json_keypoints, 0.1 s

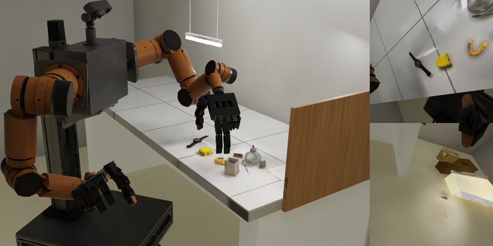R 335 -547 119, 77 0 -64, 1 100 0, 150, tips -94 -46 167, -184 -207 115, -160 -231 111, -37 -90 42, -19 -109 35. L 443 84 161, -43 24 -87, 84 -24 -49, 150, tips -95 47 166, -181 206 117, -157 228 110, -37 91 42, -18 109 35. Camera 949 -1612 854, -33 88 -34, 94 35 0
{"right": {"points": [243.2, -546.8, 195.8, 334.8, -632.3, 118.7, 336.1, -462.3, 119.3], "thumb": [-94.1, -45.6, 167.2], "index": [-184.3, -207.0, 115.2], "middle": [-160.1, -230.6, 111.4], "ring": [-37.5, -90.5, 42.3], "little": [-19.1, -109.1, 34.6]}, "left": {"points": [495.1, 54.8, 264.9, 514.8, 64.0, 119.4, 371.6, 104.2, 202.0], "thumb": [-95.0, 46.9, 166.5], "index": [-181.0, 205.6, 116.7], "middle": [-157.2, 228.2, 109.9], "ring": [-37.1, 90.6, 42.3], "little": [-18.1, 108.9, 35.2]}}

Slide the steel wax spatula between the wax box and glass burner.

{"right": {"index": [-183.6, -206.5, 116.1], "middle": [-160.0, -230.5, 111.6], "ring": [-37.8, -90.7, 41.6], "little": [-19.3, -109.2, 34.3]}, "left": {"points": [492.3, 52.7, 267.0, 511.8, 60.8, 121.5, 368.8, 101.6, 204.0], "thumb": [-94.8, 47.6, 166.2], "middle": [-157.5, 228.5, 109.4], "little": [-18.2, 109.0, 35.5]}}
